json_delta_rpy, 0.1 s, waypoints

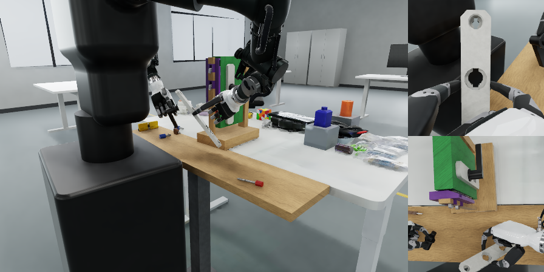R 228 -76 167, -70 59 -40, 69 71 -16, 37, tips -3 107 205, -4 165 212, -13 120 143, -34 125 145, -52 130 146. L 243 106 146, -21 -96 -19, 46 8 -89, 23, tips 11 114 205, 12 158 210, 20 120 144, 41 126 145, 59 131 145. Camera -231 -769 348, 55 78 -30, 81 -58 -1

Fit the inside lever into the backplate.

{"right": {"position": {"x": 1.2, "y": 1.6, "z": 2.0}, "rotation": {"roll": 0.3, "pitch": -0.3, "yaw": 0.0}, "grip": 0.00, "index": {"index_x": 0.0, "index_y": 0.3, "index_z": 0.1}}, "left": {"position": {"x": -20.9, "y": -46.5, "z": 0.0}, "rotation": {"roll": -9.0, "pitch": -0.9, "yaw": -6.1}, "grip": 0.00, "thumb": {"thumb_x": 0.0, "thumb_y": -0.2, "thumb_z": 0.1}, "middle": {"middle_x": 0.0, "middle_y": 0.0, "middle_z": -0.1}}}
